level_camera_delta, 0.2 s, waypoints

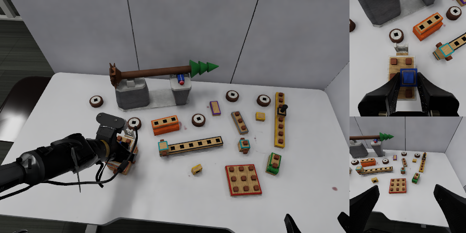R 274 458 75, -3 42 91, 100 2 2, 100. L -160 589 297, 18 86 48, 94 -1 -33, 31. Camera 697, 0 82 57, 100 0 0

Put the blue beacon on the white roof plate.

R500500500 L500502500500500500469
